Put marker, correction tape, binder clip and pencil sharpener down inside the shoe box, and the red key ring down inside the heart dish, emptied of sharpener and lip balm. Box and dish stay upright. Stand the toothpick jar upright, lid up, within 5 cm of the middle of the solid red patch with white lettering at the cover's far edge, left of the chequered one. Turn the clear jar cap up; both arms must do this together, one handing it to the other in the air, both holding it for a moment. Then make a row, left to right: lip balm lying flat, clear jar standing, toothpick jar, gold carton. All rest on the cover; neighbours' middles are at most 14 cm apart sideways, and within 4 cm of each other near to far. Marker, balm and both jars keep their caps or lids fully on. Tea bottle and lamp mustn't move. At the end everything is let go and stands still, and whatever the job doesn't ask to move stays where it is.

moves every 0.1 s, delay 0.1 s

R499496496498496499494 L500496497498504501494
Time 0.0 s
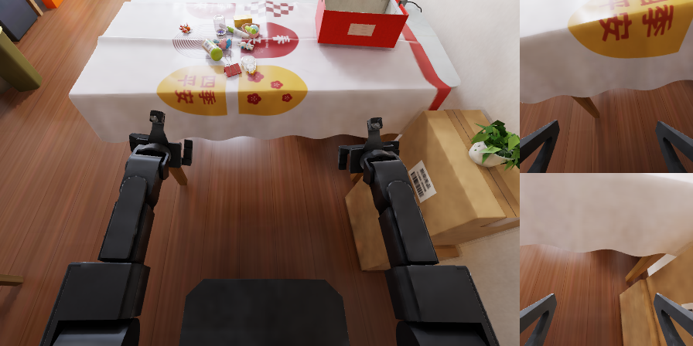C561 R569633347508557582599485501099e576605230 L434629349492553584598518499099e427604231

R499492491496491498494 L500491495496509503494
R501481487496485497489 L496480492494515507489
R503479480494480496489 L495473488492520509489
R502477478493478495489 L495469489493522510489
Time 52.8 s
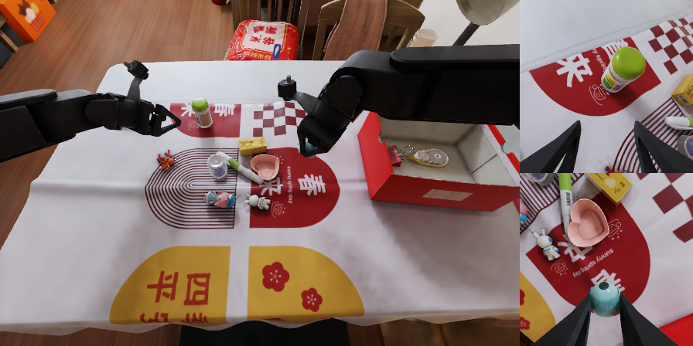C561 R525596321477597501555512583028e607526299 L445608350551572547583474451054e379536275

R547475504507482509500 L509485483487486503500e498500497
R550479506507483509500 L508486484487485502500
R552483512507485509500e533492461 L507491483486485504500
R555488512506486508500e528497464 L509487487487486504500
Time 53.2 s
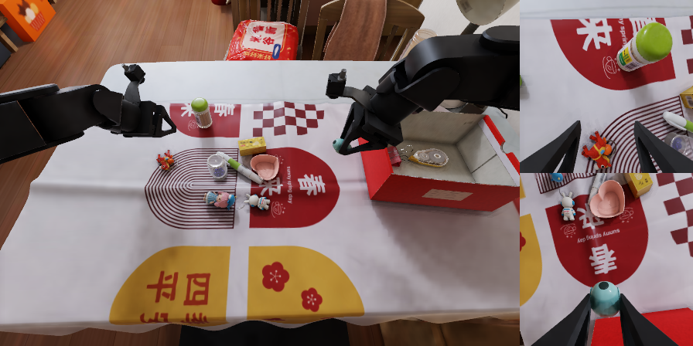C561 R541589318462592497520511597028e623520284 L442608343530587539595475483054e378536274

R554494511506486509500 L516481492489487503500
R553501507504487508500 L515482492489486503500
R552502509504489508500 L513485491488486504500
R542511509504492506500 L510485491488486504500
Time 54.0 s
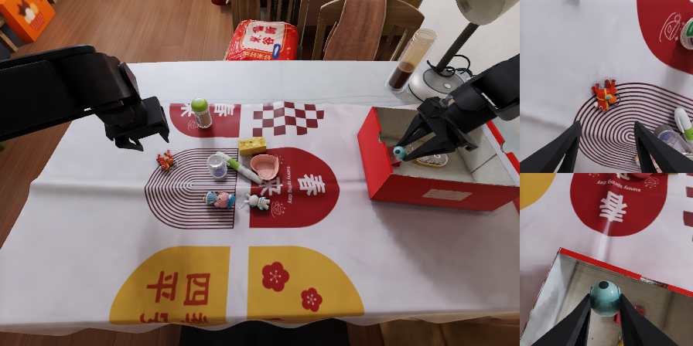C561 R571599318448585489480500598028e633528270 L441605329501600505592497539054e387536286

R494537503 L503513505498495501500
R498523506 L502521503499497500500
R500515505 L503527500
R500506506 L503517500
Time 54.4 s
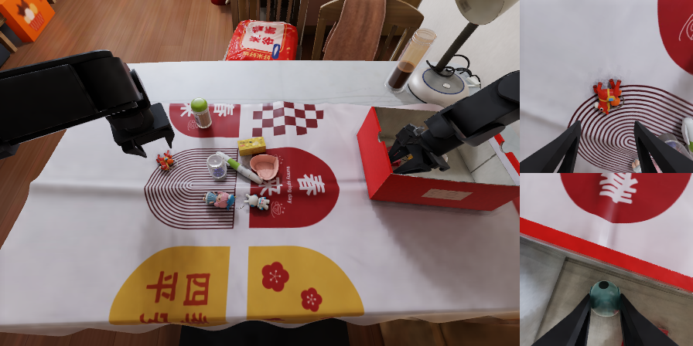C561 R571614318448584488479501598028e630537272 L441611329499600500589501545054e390539288

R498501504 L503504503
R498498505 L504497505
R498498504 L504498505
R498498504 L504498505
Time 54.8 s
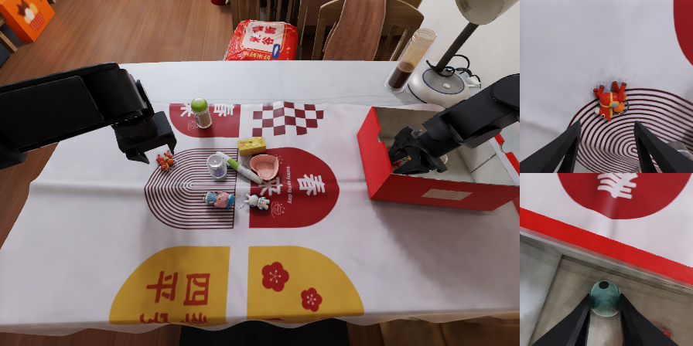C561 R571615318448584489480501598028e630538272 L441614328499600499589501546054e391542288

R498498504 L503498504
R498498503 L502498502
R499499502 L501499502
R500499502
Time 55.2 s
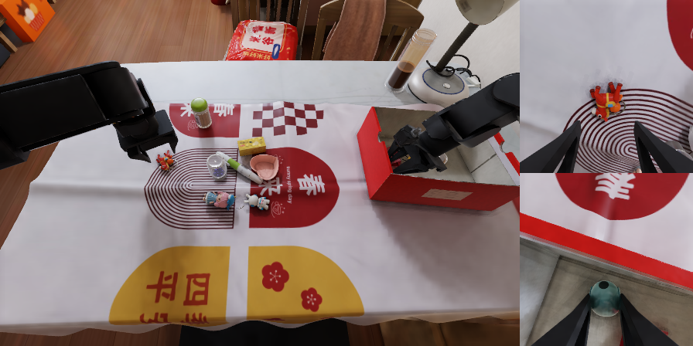C561 R571615319447584489480500598028e630538272 L441614329499600500589501545054e391542288

hold
hold
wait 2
R500499501500500501514 L499508501
R500499500500500501514 L499517501499501500500
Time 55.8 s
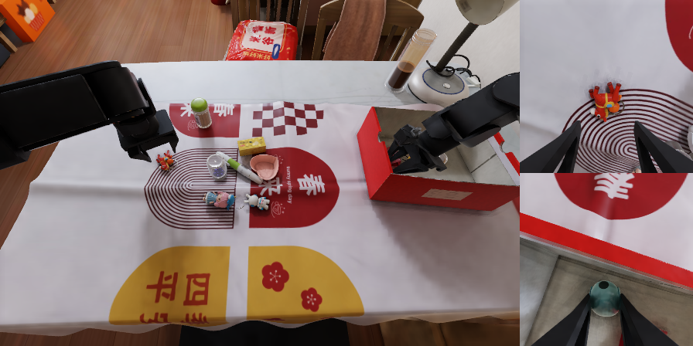C561 R570615319447584489480500598030e630538272 L442614329500600500589500545054e391542288

R501501501500500499510 L499522498
L498523494
L498521494
L498520495
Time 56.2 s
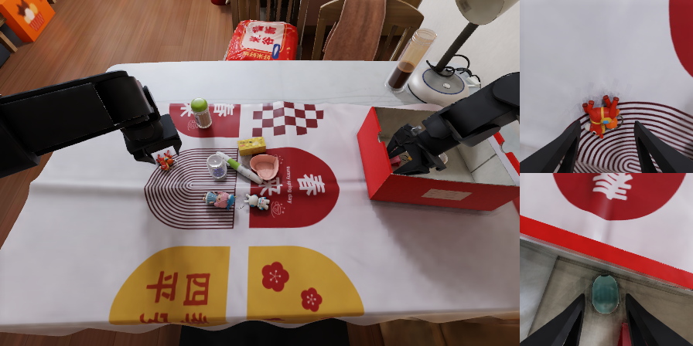C561 R570615319447584489481500598041e630538272 L442620331500600501590500545054e392545288

R500490499 L499514495
R500481499 L499508495
R501463501 L500503497499500500494
R502450500e510467495 L500503497499500500494
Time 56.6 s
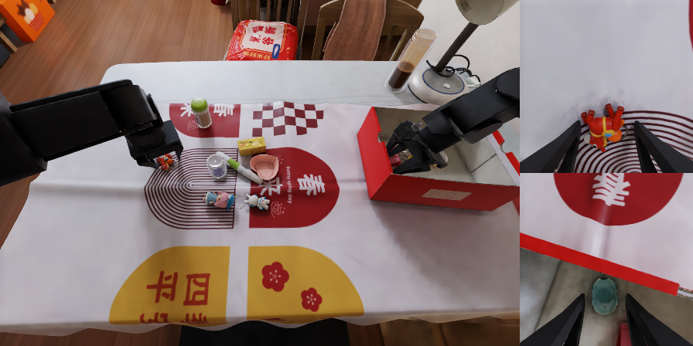C561 R569610320446583488481501598041e630536272 L441623330500600500589500545053e393547288

R508447499e511462492 L500503497499500500489
R509451496 L500503497499500500489
R506466495 L500503497499500500489
R505476495 L500503497499500499489
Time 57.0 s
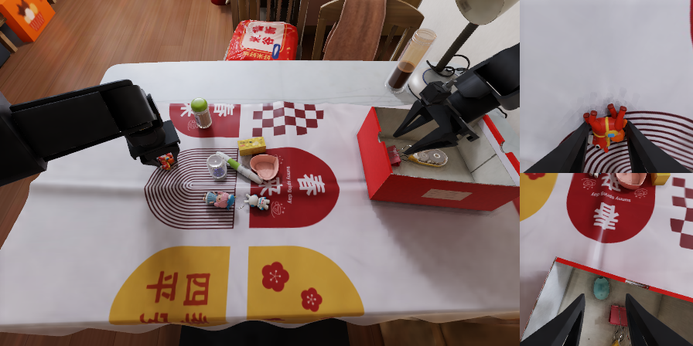C561 R569591321446584490481500598041e632525272 L441623330500600500589501545037e393547288

R504488494 L500502498500500500489
R505496494 L499502498500500500489
R505500493 L500502498499500500494
R505500493 L499502497499500500494
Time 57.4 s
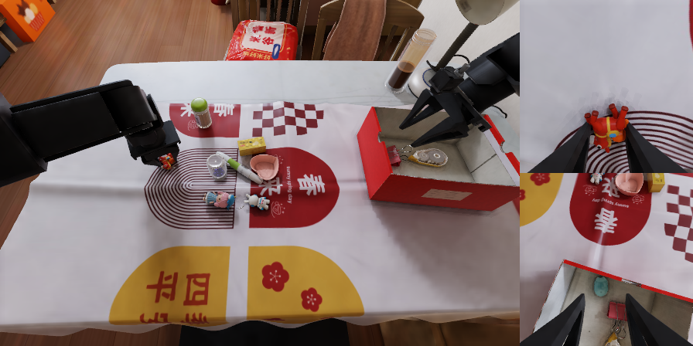C561 R569586321446584490481499598041e633521271 L441623330500600500589500545035e393547287

R505500494 L499501499500500500494
R504500494 L499501498500500500505
R503499496 L499502498
R501499498 L499501498
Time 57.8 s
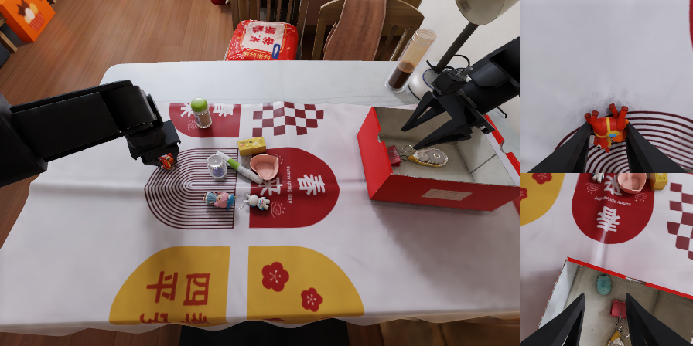C561 R570586320447584490481500598041e633521270 L441623330500600500589500545035e393548287

L499501498
L500501498
L500501498
L500501498
L500501498
L500501498
L500490498
L500478498
L502459501501503500500
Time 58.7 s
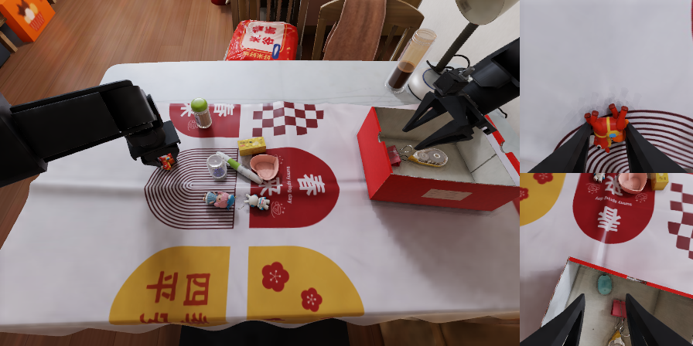C561 R570586320447584490481500598041e633521270 L441623329500600498589501545035e393546288

L502443509503505500500
L507446513505510499500
L510461509505514500500
L513478502503519501500
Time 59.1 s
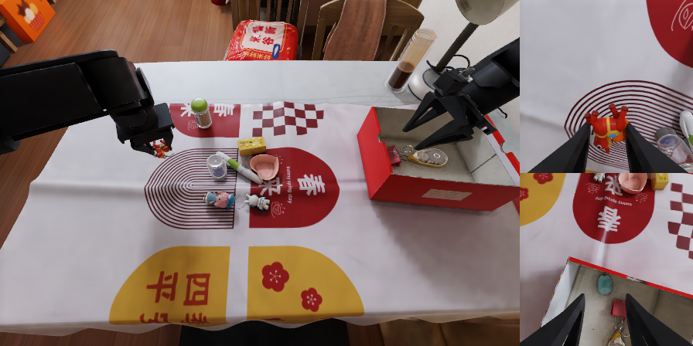C561 R570586320447584490481500598041e633521270 L444609329501600497593500537035e391536290

L516482503503524500500
L517483505503525500500
L518483505503525501500
L519484504502525501500
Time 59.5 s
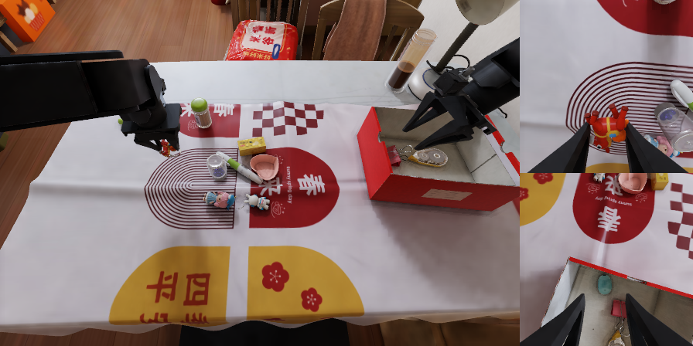C561 R570586320447584490481500598041e633521270 L449606328501600497600500506035e393528294

L523484504503527500500
L522484505503526500500
L521484503502525500500
L521484505503526500500e509488508
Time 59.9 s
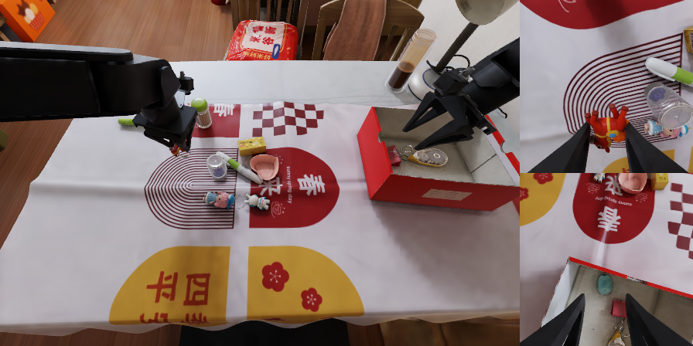C561 R570586320447584490481500598041e633521270 L456604327500600497595499469035e396523297

L521484505503526500500e509489507
L522485504502524499500
L521484508504525500500
L520485510504525500500
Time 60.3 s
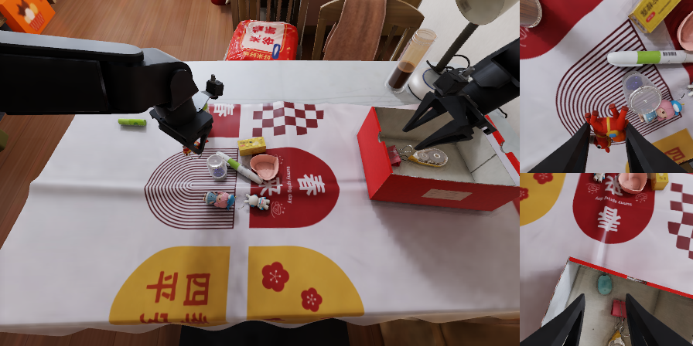C561 R570586320447584490481500598041e633521270 L465602326501600497576497436035e400520300

L518488510503523501500
L518489511503523501500
L519489511504523501500
L518490512504523501500
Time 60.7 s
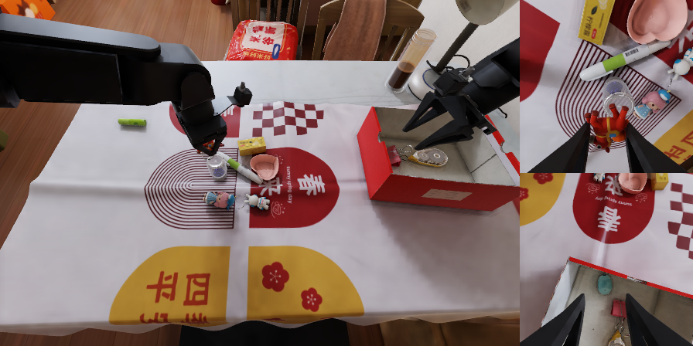C561 R570586320447584490481500598041e633521270 L473600325501600496547496412035e406518304

L519491511503524500500
L519493513504523500500
L518493513505522501500
L518494512504523501500
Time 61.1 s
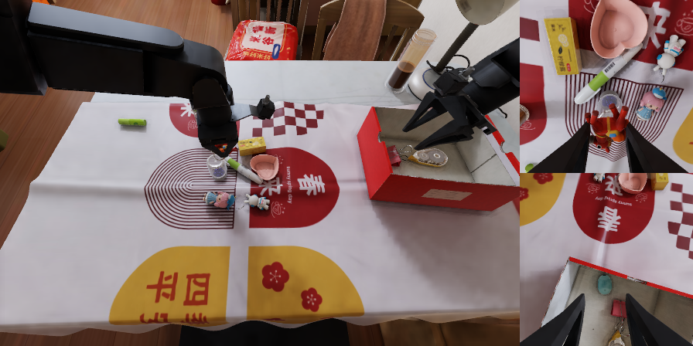C561 R570586320447584490481500598041e633521270 L481601324501600496513496401035e413516308

L519493512503524500500
L519493514504523500500
L518493514505522500500
L519493512504522500500
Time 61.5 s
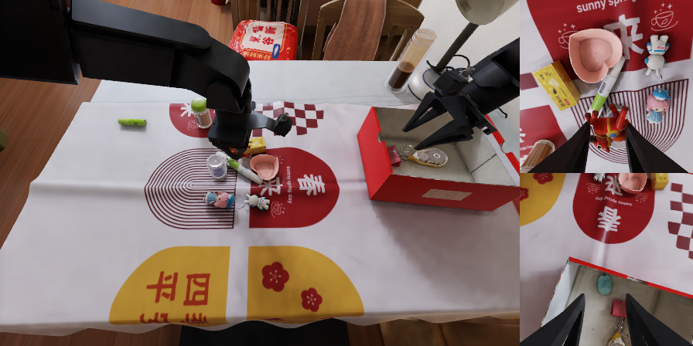C561 R570586320447584490481500598041e633521270 L488603324501600496475497403035e422516312

L519493511503523501500
L520493513504523501500e525497507
L521493513504523500500e524499506
L524495510503520497500
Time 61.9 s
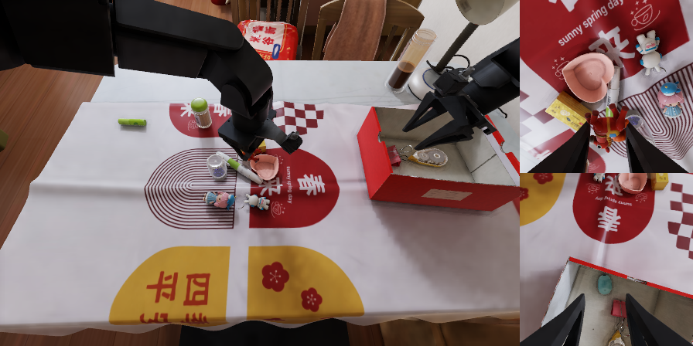C561 R570586320447584490481500598041e633521270 L494603324499600497442497419035e432516315

L523500506502519499500
L518508504501513499500
L514513507502507498500
L507518505
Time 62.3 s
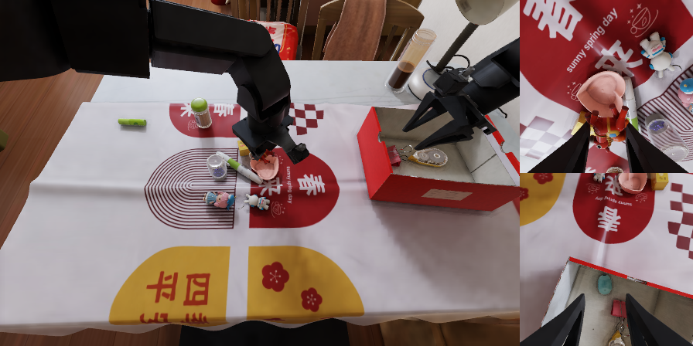C561 R570586320447584490481500598041e633521270 L501607325500600499423499436035e439520316

L505519504
L505508506
L506497506
L505491509
